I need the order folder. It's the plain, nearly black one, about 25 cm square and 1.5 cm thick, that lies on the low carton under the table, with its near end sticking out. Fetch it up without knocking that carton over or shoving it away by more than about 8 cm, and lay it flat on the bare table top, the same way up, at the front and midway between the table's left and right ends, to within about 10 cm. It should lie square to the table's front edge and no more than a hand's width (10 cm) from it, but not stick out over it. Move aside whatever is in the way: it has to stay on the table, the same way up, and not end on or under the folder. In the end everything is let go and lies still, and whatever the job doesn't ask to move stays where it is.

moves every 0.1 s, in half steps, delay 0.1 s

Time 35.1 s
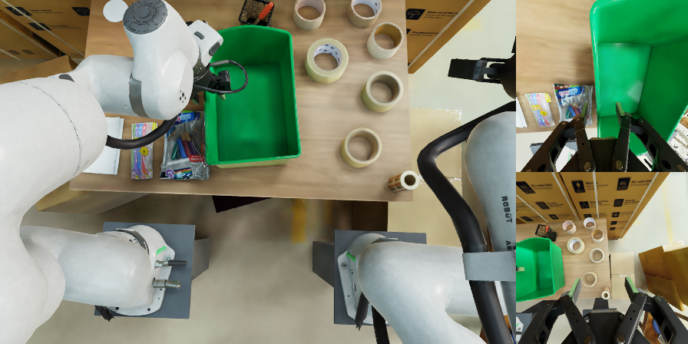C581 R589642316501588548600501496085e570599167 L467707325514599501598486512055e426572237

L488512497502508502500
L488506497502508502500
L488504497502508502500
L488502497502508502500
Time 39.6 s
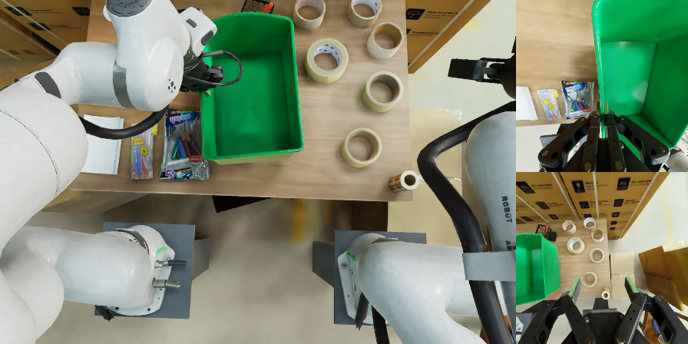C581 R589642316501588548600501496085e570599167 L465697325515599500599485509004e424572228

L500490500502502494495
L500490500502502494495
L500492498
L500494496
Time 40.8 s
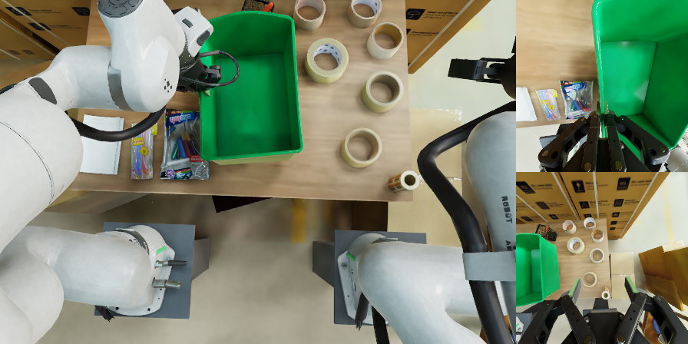C581 R589642316501588548600501496085e570599167 L465695325517598501598483508004e424572226

hold
L486500503
L470500504
L442500505
L420500503
L402500502500502504495
L394498502
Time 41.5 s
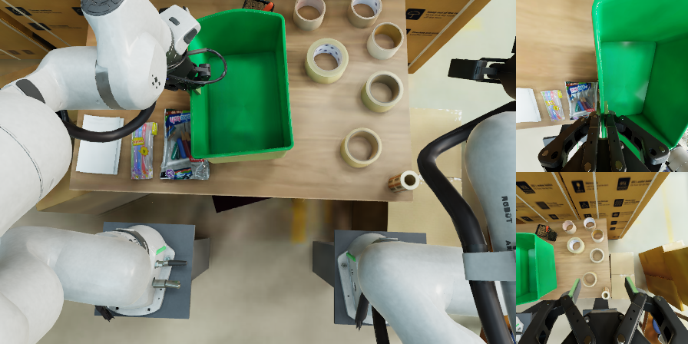C581 R589642316501588548600501496085e570599167 L459696326519598501598481509004e422572226

L390496501500504506495
L390496501500504506495
L390498501500504508495
L390498503500504508495
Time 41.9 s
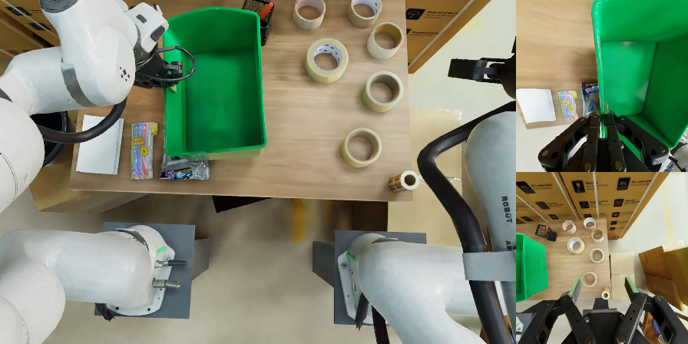C581 R589642316501588548600501496085e570599167 L444696327519598501598481508004e421572224

L391498506500504508495
L393500516500504506495
L396500524498506506495
L409502547498506506495
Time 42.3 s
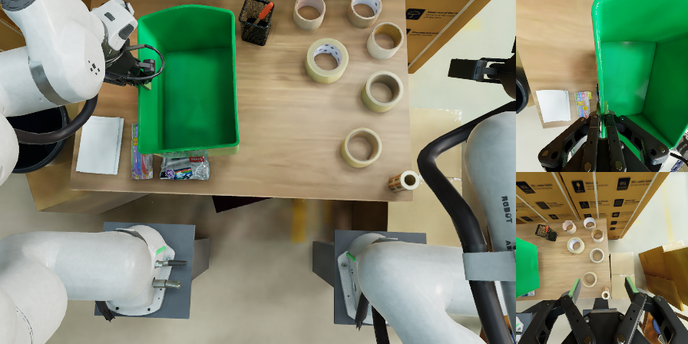C581 R589642316501588548600501496085e570599167 L428696329518598503598482507004e419572225

L420504567496506508495
L427510582494506508495
L442516597494508508495
L454520605492508506495
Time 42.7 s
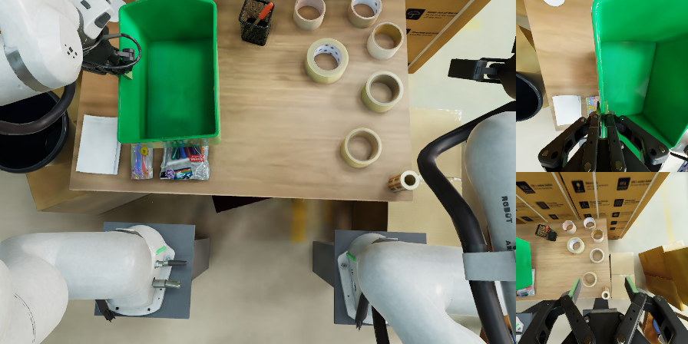C581 R589642316501588548600501496085e570599167 L418695337516599504599483505004e418572232

L462520608492508506495
L467522610492508506495
L471522612492506506495
L473522611492506506495
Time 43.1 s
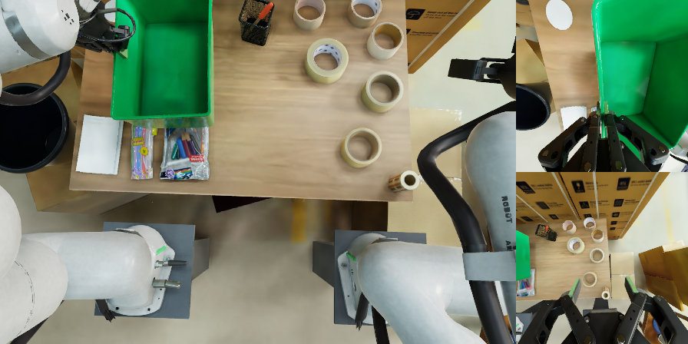C581 R589642316501588548600501496085e570599167 L416696350516599504599484503004e418573244

L473522613492506506495
L473524611492508506495
L476524605494508506495
L477524581494506504495
